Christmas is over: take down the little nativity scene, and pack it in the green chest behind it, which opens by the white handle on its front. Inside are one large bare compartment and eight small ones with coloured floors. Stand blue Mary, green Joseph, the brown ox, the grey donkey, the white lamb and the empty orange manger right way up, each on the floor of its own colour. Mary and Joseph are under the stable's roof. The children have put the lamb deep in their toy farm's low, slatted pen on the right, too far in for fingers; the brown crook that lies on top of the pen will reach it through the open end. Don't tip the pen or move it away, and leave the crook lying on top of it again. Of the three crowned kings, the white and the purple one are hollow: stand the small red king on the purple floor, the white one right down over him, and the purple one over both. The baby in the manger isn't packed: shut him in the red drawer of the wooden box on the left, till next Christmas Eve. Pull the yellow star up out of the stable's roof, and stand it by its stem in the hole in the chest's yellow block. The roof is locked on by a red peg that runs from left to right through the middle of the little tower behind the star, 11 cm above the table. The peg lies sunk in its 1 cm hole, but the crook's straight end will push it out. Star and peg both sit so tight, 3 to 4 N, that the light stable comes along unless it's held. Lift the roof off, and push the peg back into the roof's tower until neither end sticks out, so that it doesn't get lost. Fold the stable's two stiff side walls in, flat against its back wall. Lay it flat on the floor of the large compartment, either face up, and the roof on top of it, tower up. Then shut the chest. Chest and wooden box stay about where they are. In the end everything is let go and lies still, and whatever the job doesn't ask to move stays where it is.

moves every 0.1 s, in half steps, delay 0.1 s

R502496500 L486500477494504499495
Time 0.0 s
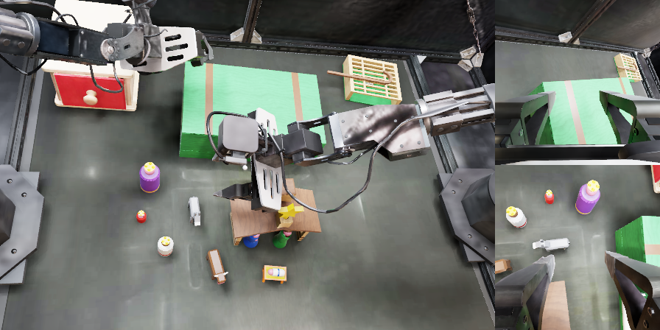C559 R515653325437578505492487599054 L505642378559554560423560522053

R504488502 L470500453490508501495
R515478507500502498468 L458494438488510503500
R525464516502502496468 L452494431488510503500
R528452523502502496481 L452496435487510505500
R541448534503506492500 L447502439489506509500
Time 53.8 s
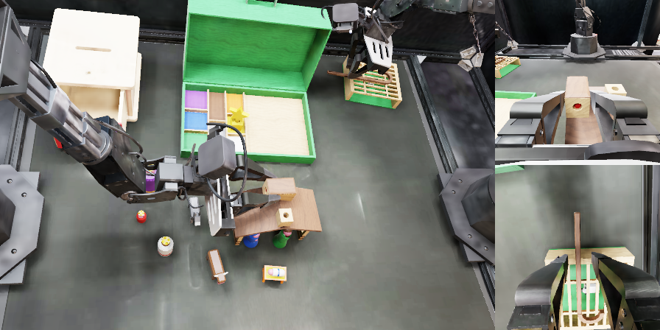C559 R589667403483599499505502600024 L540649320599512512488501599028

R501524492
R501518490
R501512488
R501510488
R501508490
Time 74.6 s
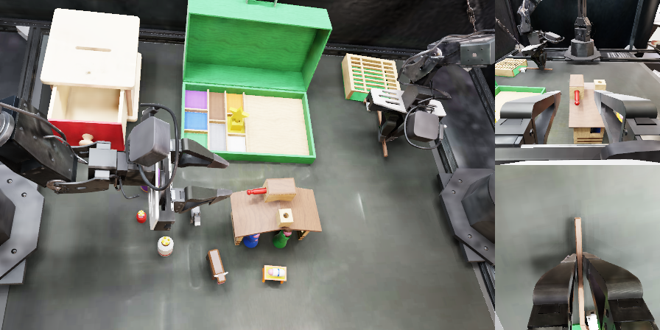C559 R607676367500598479400501505005 L519638317599512512488501599040

R505504472
R504504474
R505506472494500497496
R503504470
R505504470
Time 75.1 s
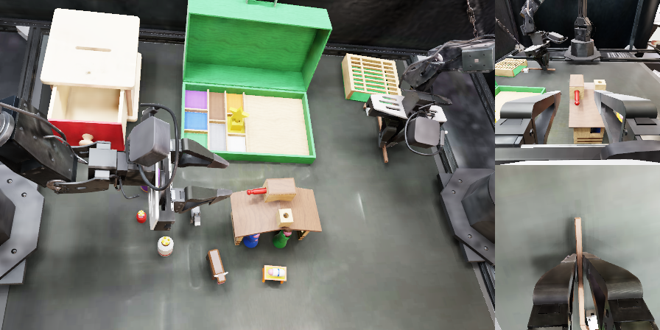C559 R607676363500598479400501505005 L519638317599512512488501599040

R504504474
R506506480
R505504484
R507504485
R505504486
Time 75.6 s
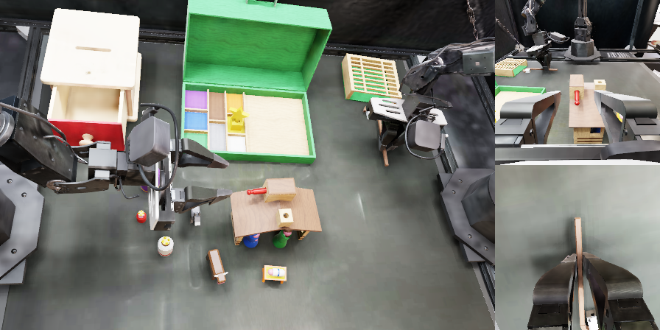C559 R606676361500598478400501505005 L519638317599512512488501599040

R507506487
R505504488
R503502494
R502502496
hold
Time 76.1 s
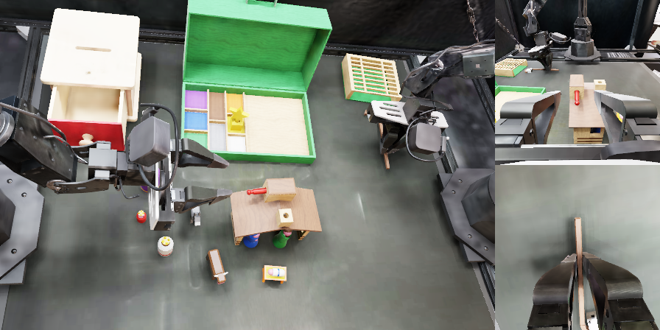C559 R607676359501597477400502505005 L519638317599512512488501599040

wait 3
R491496507502500502496
R485492515504500504496
R489478515
R495464514502500502496
R499436512502506500496
R497414514502510500496
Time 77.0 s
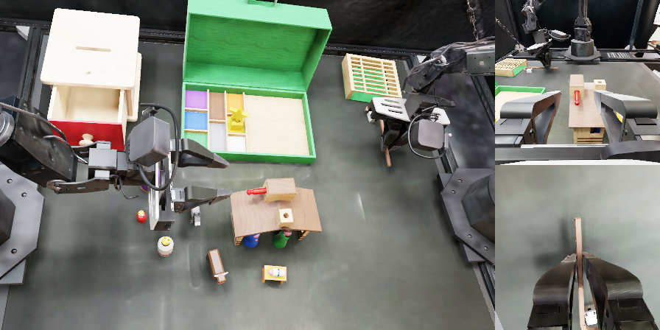C559 R606674360500597477400501505005 L519638317599512512488501599040

R492416521504524498496
R490430525506536499496
R487450531506542497496
R487464531506542499496
R487478533506542499496
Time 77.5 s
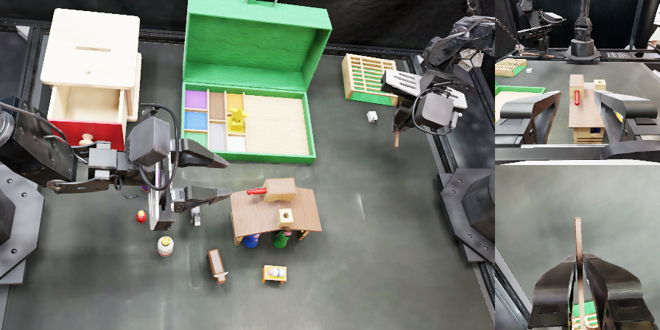C559 R605659362498598479403504525005 L519638317599512512488501599040

R487486533506544499496
R487492533504544496496
R485496535504544496496
R487500535504544498496
R487500535506544501496
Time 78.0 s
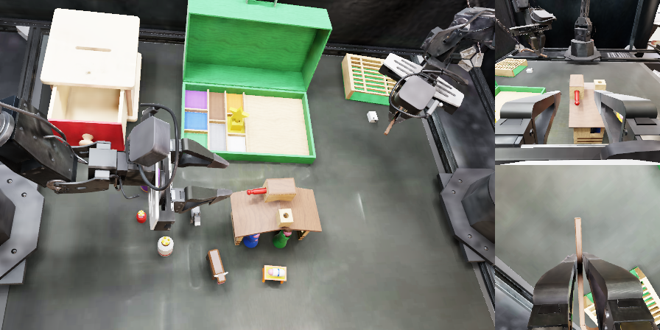C559 R603657366496598483419507559005 L519638317599512512488501599040

R485500537506546501496
R485500537504546500496
R485502535504544500496
R485502537504544502496
R485502537504544502496
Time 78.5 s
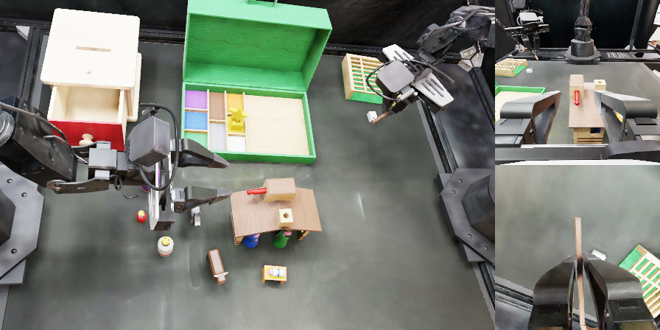C559 R600658371492599487444506583005 L519638317599512512488501599040

R485504537504546502496
R485504537506546503496
R485502537506544505496
R485504537504544504496
R487504537504544504496
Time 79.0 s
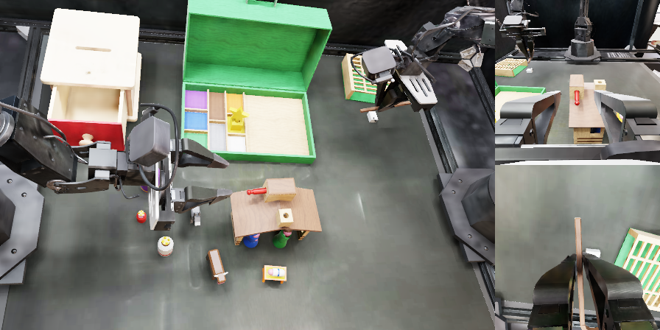C559 R598660375489599492473505596005 L519638317599512512488501599040

R482504547504540504496
R481504550504536504496
R476502566504522504496
R475502576504510504496
R474504582504506502496
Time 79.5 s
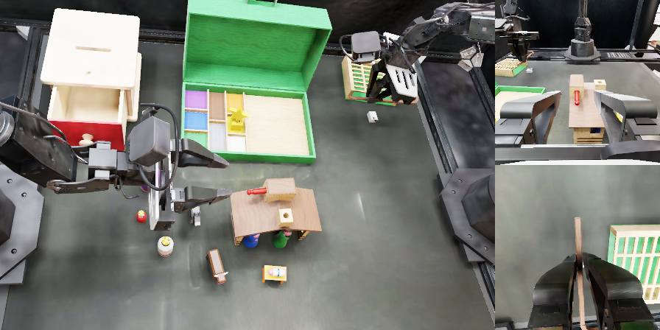C559 R594663383486599496500504600005 L519638317599512512488501599040

R472504584
R473504578
R477500570
R482498561
R490496543
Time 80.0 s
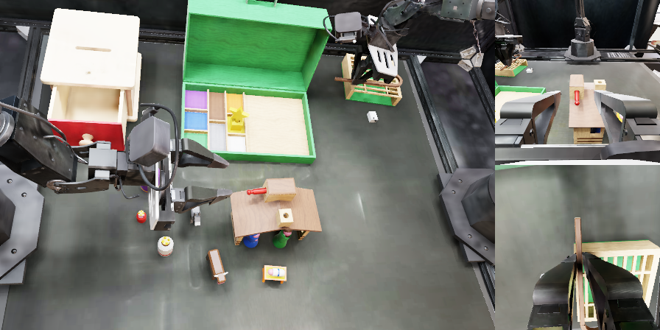C559 R589665396486599496502504600005 L519638317599512512488501599040

R493500535
R493506531
R491510529
R492508525
R490502525504498504496
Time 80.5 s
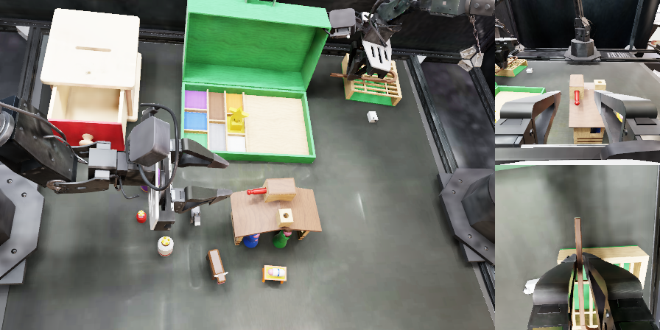C559 R588668401486599496503504600005 L519638317599512512488501599040

R492504519506498505496
R497504516506500505496
R497506512504500504496
R499504508
R501502506
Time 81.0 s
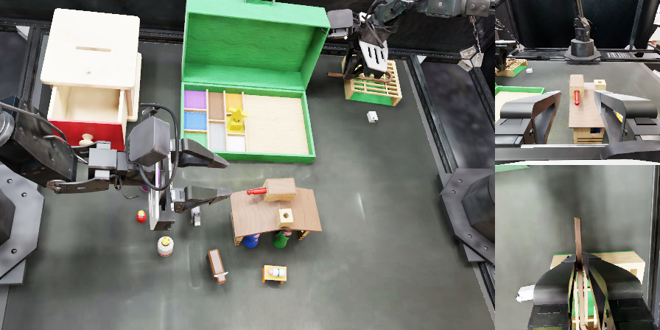C559 R588670402484599497502503600005 L519638317599512512488501599040

R501500508
R501498510
R499498508
R501498508
R499498508
R501498506
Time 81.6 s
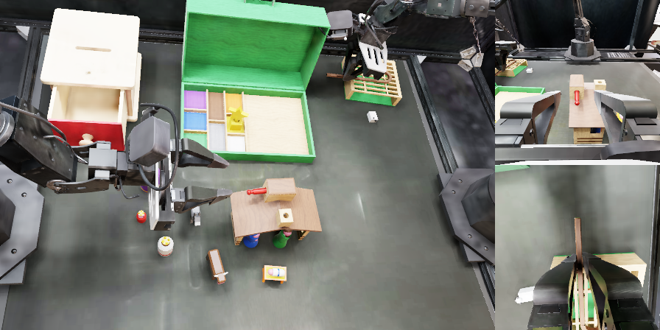C559 R587670402484599497502503600005 L519638317599512512488501599040

R501498506
R501498506
R502498504
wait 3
R500498502502500500520
R500498502502500500520
R498498500500500500514
hold
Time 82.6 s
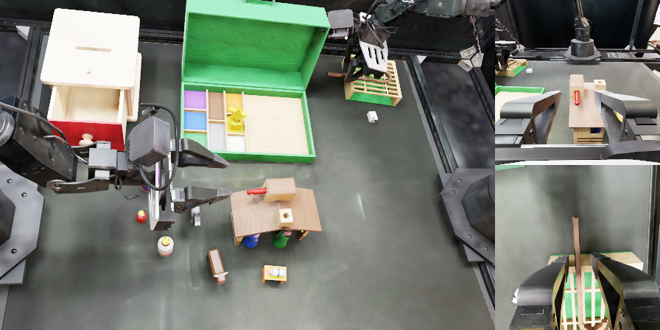C559 R588670403484599498502502600023 L519638317599512512488501599040

hold
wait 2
R510482499
R522470498
R532452501
R536448501
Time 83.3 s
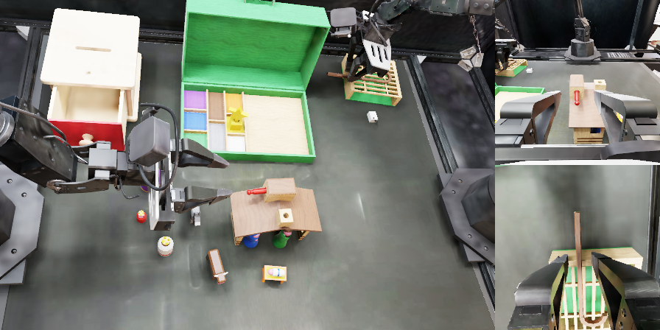C559 R589667403484599497502503600024 L519638317599512512488501599040

R526466496
R516484496
R524494474
R538492457
R547490446502494498500
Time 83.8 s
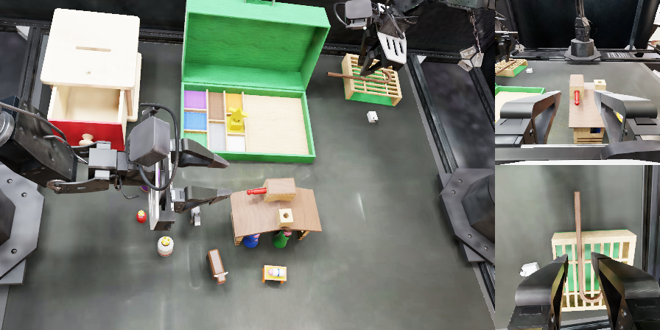C559 R594662401484599497502503600024 L519638317599512512488501599040

R551492445502490498500
R536496459504478498500
R523500474504468496500
R513504485507462495500
R509506485505458494500
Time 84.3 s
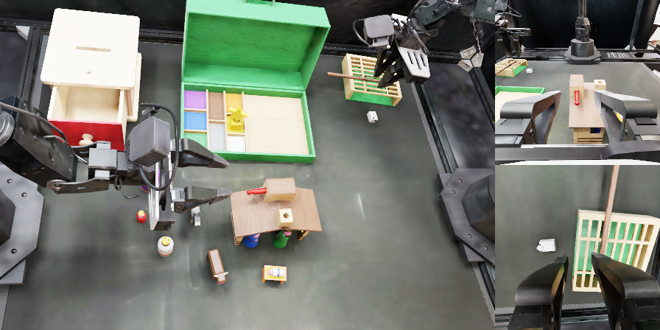C559 R601660393485599498489500599024 L519638317599512512488501599040

R507504485505458494500
R506502480505456494500
R506500480505456494500
R506500480505456494500
R506502482503458494506
